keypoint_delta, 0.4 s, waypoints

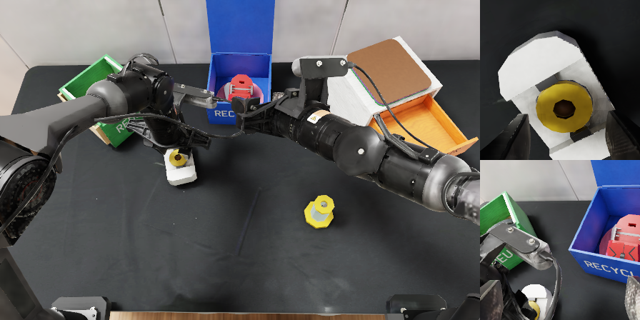R 15 480 345, -55 47 69, 83 41 39, 76. L -155 649 346, 0 100 3, 97 1 -26, 46. Camera 718, -3 90 44, 100 3 0

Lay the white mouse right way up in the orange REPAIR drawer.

R519477509494499493501496505 L503486486491501520497497502
